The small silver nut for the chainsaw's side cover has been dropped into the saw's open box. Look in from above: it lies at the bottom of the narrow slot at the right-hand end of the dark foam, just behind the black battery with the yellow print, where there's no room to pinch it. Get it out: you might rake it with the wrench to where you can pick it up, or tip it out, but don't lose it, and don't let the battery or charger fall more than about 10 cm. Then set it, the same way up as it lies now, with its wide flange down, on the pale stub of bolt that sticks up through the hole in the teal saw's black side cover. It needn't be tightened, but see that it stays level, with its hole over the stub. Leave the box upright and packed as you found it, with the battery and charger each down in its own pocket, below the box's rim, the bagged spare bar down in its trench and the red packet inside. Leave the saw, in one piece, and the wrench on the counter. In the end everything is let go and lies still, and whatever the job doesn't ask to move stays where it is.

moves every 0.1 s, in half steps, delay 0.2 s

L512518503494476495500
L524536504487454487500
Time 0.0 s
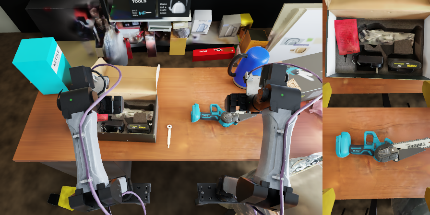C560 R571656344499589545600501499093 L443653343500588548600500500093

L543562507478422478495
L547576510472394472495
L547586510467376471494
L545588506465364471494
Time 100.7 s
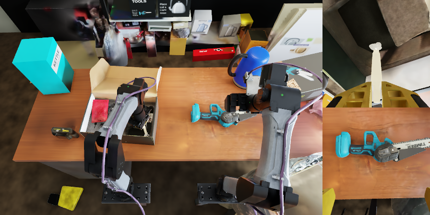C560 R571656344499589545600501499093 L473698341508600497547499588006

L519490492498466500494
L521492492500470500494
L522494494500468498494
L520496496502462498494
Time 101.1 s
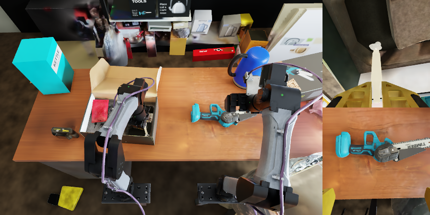C560 R571656344499589545600501499093 L473698341508600497530501595006

L516496497502472500494
L515498493502484500494
L511498491502494500494
L509498489
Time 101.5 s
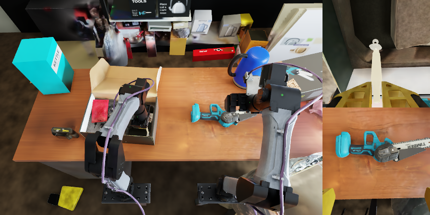C560 R571656344499589545600501499093 L475698342508600498514501599006

L507498487
L507498485
L505498486
L503496490
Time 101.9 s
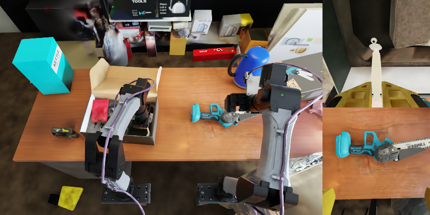C560 R571656344499589545600501499093 L476698342509600499511500599006

L502494494
L500496496
hold
hold
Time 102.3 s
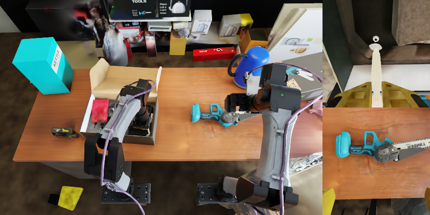C560 R571656344499589545600501499093 L476697341509600500512499599006

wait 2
L502502500
L504502502
L504506502
L502510502
L500514502
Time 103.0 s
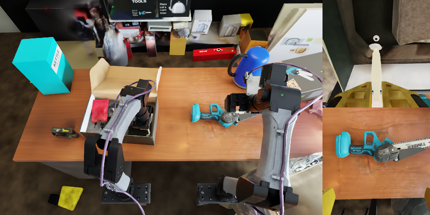C560 R571656344499589545600501499093 L476697341509600500512499599006

L500516504
L500514506
L501512508
L501510508
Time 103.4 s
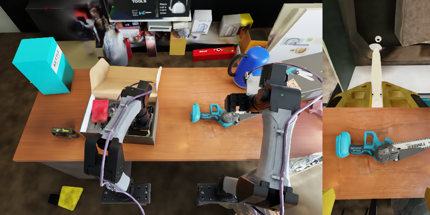C560 R571656344499589545600501499093 L476699340508600499512500599006

L501508508
L501506508
L500506506
L500504506
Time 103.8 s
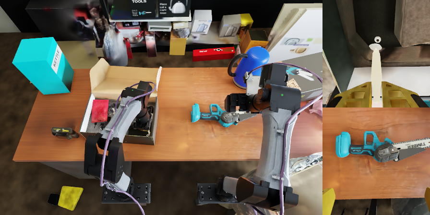C560 R571656344499589545600501499093 L477699340509600499512500599006

L500504504
L500504504
L500504502
L500504502
